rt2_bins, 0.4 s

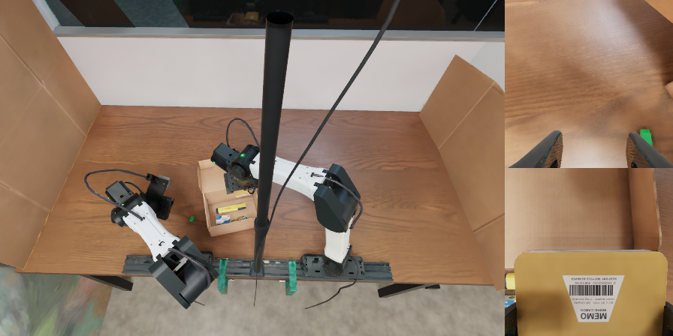R 244 51 151, 31 2 -95, 21 -98 5, 79. L 185 317 129, 62 -17 -77, -26 -97 1, 39. Camera -198 18 945, 54 1 -84, 2 -100 1

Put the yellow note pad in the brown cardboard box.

0 100 159 120 132 127 141 75 128 128 128 128 128 128 147
